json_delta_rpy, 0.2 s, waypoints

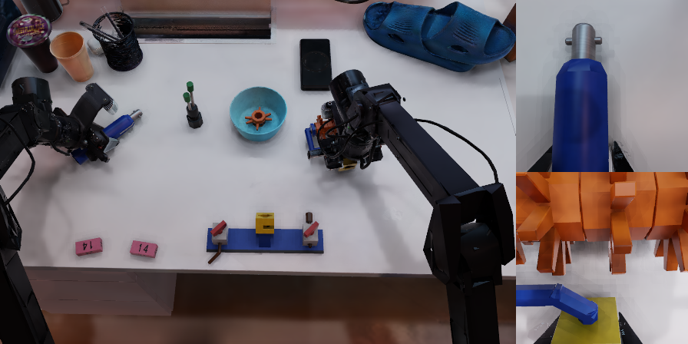R 470 -134 21, 16 3 -99, 23 -97 1, 34. L 514 362 12, 43 -40 -81, -67 -74 1, 31. Camera 17 -3 843, 46 5 -89, 5 -100 -3

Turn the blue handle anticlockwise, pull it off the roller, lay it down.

{"right": {"position": {"x": -5.9, "y": 2.1, "z": -1.4}, "rotation": {"roll": 0.7, "pitch": 1.5, "yaw": 0.0}, "grip": 0.26}, "left": {"position": {"x": -0.1, "y": -0.1, "z": 0.0}, "grip": 0.24}}
